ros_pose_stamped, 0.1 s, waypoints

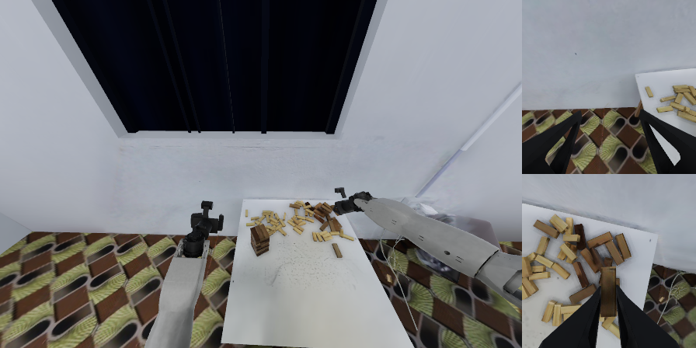R 694 -364 101, 47 12 -87, 24 -97 -1, 21. L 581 303 187, 89 8 -46, 1 -99 -15, 89. Base. Camera 154 61 769, 79 1 -61, 1 -100 0
right_pose: {position: {x: 0.6940, y: -0.3640, z: 0.1010}, orientation: {x: -0.961, y: -0.113, z: -0.250, w: 0.035}}
right_gripper: {position: 0.0214}
left_pose: {position: {x: 0.5810, y: 0.3026, z: 0.1866}, orientation: {x: -0.852, y: 0.035, z: -0.517, w: 0.067}}
left_gripper: {position: 0.0889}
base: {forward: 0.0000, left: 0.0000, turn_left: 0.000}

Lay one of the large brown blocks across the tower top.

right_pose: {position: {x: 0.6270, y: -0.2281, z: 0.1480}, orientation: {x: -0.891, y: -0.379, z: -0.227, w: 0.107}}
right_gripper: {position: 0.0000}
left_pose: {position: {x: 0.5809, y: 0.3025, z: 0.1864}, orientation: {x: -0.852, y: 0.035, z: -0.519, w: 0.066}}
base: {forward: -0.0004, left: 0.0000, turn_left: 0.000}
